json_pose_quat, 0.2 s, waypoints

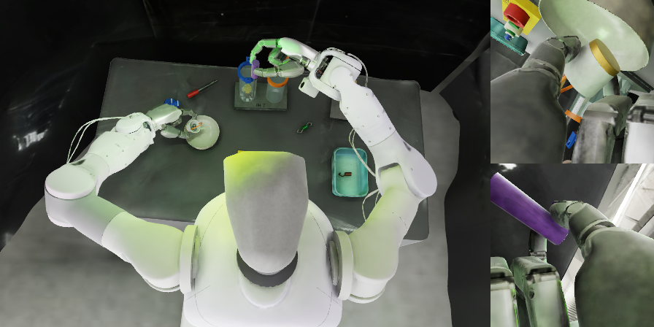R 485 36 440, -33 91 -27, -94 -34 -1, 16, tips -44 -82 196, -43 -106 196, -25 -78 96, -5 -81 91, 14 -87 81. L 457 242 78, -3 -58 -81, 99 -14 6, 38, tips -48 72 197, -48 120 198, -26 76 99, -5 79 94, 13 84 83. Camera -35 50 1285, 29 0 -96, 4 -100 1
{"right": {"position": [0.485, 0.036, 0.440], "rotation": [0.349, -0.654, 0.455, 0.493], "gripper": 0.016, "thumb": [-0.044, -0.082, 0.196], "index": [-0.043, -0.106, 0.196], "middle": [-0.025, -0.078, 0.096], "ring": [-0.005, -0.081, 0.091], "little": [0.014, -0.087, 0.081]}, "left": {"position": [0.457, 0.242, 0.078], "rotation": [0.222, 0.723, 0.619, -0.213], "gripper": 0.038, "thumb": [-0.048, 0.072, 0.197], "index": [-0.048, 0.120, 0.198], "middle": [-0.026, 0.076, 0.099], "ring": [-0.005, 0.079, 0.094], "little": [0.013, 0.084, 0.083]}}

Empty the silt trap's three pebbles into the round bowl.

{"right": {"position": [0.484, 0.036, 0.440], "gripper": 0.000}, "left": {"position": [0.459, 0.241, 0.079], "rotation": [0.229, 0.720, 0.619, -0.214], "gripper": 0.000}}
